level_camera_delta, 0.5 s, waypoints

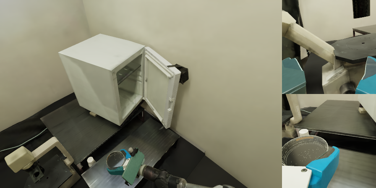R -152 823 377, -82 28 49, 51 1 86, 112. L -508 830 137, -70 -3 72, 71 15 69, 143. Camera 1041, -1 66 75, 100 1 0

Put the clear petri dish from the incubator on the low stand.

R470523442502482502461 L500500500
